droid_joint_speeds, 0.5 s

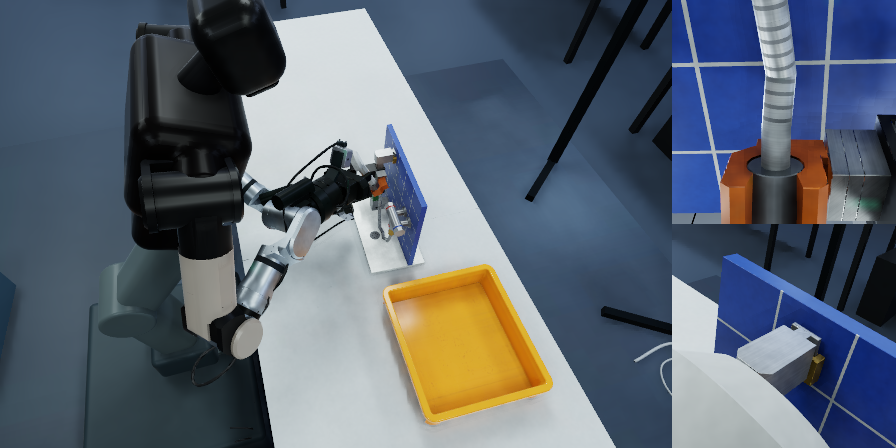R joints -12 -28 34 -135 7 35 -80, 341 -7 276, 78 57 -25, 62 -76 20, 32. L joints -17 2 -42 -73 49 -59 -39, 365 13 199, 97 -6 25, 5 100 6, 38. Camera 92 -727 1114, 15 57 -81, 97 -26 0

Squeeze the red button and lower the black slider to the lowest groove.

[0.73, -0.36, -0.29, 0.00, -0.10, -0.79, 0.24, 0.41, 0.61, 0.23, 0.05, -1.06, 0.71, 0.62, 0.76, 0.31]
